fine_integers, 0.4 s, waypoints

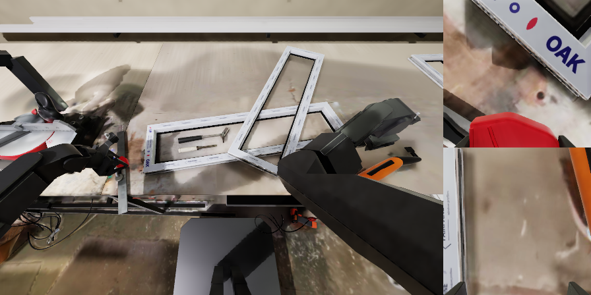R 505 -496 162, 6 -33 -94, -99 -16 0, 59. L 457 423 94, 32 -25 -92, -62 -79 0, 50. Base. Camera 217 27 626, 50 0 -87, 0 -100 0
50546,-49609,16239,22033,-18795,3850,5910,45725,42281,9413,27895,-9615,5860,4959,0,0,0

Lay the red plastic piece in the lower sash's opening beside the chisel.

50544,-49608,16235,22037,-18796,3837,6001,54207,32514,8588,24340,-15397,4973,711,0,0,-1
